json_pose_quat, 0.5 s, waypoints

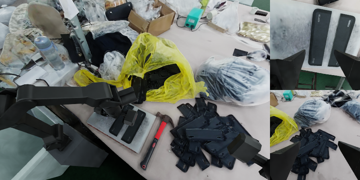R 350 -306 290, 78 1 -63, 2 -100 0, 86. L 238 141 80, 10 -5 -99, 24 -97 8, 66. Camera 106 -46 681, 43 30 -85, 57 -82 0
{"right": {"position": [0.350, -0.306, 0.290], "rotation": [0.005, -0.903, -0.007, -0.429], "gripper": 0.086}, "left": {"position": [0.238, 0.141, 0.080], "rotation": [0.032, 0.991, 0.121, 0.048], "gripper": 0.066}}

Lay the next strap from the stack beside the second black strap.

{"left": {"position": [0.384, 0.174, 0.054], "rotation": [0.135, 0.948, 0.253, 0.137]}}
